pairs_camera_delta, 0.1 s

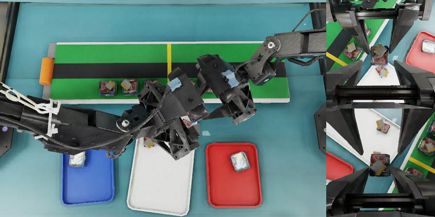R 87 -1 618, -56 53 64, -49 -83 26, 37. L 54 11 594, 61 -14 78, 50 83 -24, 58. Camera 685, 0 -28 -96

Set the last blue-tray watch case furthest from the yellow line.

R: position x=+0 y=+0 z=+0 grip=-37 | L: position x=-39 y=+14 z=-17 rotation rx=+0.0 ry=+2.1 rz=+3.5 grip=+1
